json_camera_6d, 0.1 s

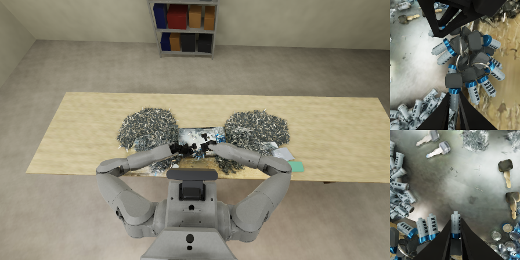R 77 140 1332, -23 14 96, 93 -24 26, 12. L -20 181 1310, 60 23 77, 23 87 -44, 12. Camera 1327, 0 -44 -90
{"right": {"position": [0.077, 0.140, 1.332], "rotation": [-0.271, -0.959, 0.076, 0.935, -0.244, 0.260], "gripper": 0.012}, "left": {"position": [-0.020, 0.181, 1.310], "rotation": [0.768, -0.439, -0.467, 0.229, 0.869, -0.439], "gripper": 0.012}}

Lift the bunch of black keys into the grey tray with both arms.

{"right": {"position": [0.090, 0.105, 1.346], "rotation": [-0.261, -0.963, 0.066, 0.936, -0.236, 0.260], "gripper": 0.000}, "left": {"position": [-0.008, 0.143, 1.325], "rotation": [0.765, -0.437, -0.473, 0.236, 0.873, -0.426], "gripper": 0.000}}
